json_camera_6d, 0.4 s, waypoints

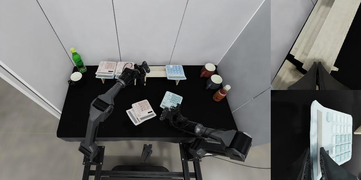R 238 138 981, -6 -20 98, 33 -93 -17, 15. L 61 -115 1050, 43 -9 90, 43 90 -12, 0. Camera 985, -1 -50 -87
{"right": {"position": [0.238, 0.138, 0.981], "rotation": [-0.942, -0.315, -0.119, 0.332, -0.927, -0.174], "gripper": 0.015}, "left": {"position": [0.061, -0.115, 1.050], "rotation": [0.795, -0.436, -0.422, 0.429, 0.896, -0.117], "gripper": 0.000}}

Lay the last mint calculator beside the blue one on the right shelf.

{"right": {"position": [0.195, 0.042, 0.894], "rotation": [-0.991, -0.013, -0.133, 0.043, -0.974, -0.224], "gripper": 0.000}, "left": {"position": [0.060, -0.106, 1.060], "rotation": [0.804, -0.442, -0.399, 0.424, 0.895, -0.137], "gripper": 0.000}}
